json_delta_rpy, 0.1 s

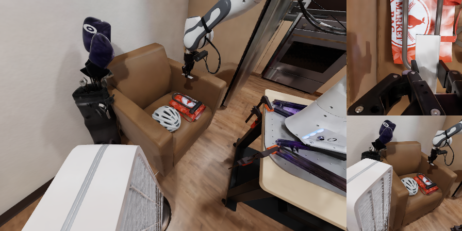R 674 -217 65, -1 2 -100, 17 99 1, 30. Camera 390 549 534, 31 -57 -76, -88 -47 0

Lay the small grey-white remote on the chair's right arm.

{"arm": {"position": {"x": -15.6, "y": -31.5, "z": 0.7}, "rotation": {"roll": 0.0, "pitch": -0.1, "yaw": -1.0}, "grip": 0.00}}
